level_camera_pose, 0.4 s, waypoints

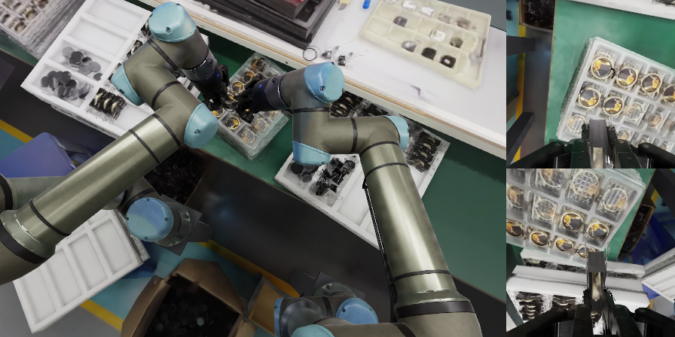R -42 704 376, -59 76 27, -33 8 -94, 16. L -82 730 392, 23 97 1, 33 -9 94, 21. Camera 1000, 0 97 26, 100 0 0
R489676344441576527467508406016 L480683348523597501533491594021

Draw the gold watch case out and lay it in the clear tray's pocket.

R488677344441576527467508406016 L480683348523597501533491594000
